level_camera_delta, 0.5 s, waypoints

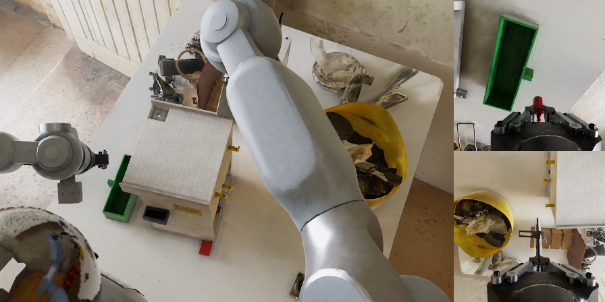R 54 732 496, 12 92 37, -96 0 29, 4. L -309 1082 522, 3 92 39, -100 5 -4, 17. Camera 1156, 0 89 46, 100 0 0

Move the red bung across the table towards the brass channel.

R473556591501502500496 L520474423472480480483
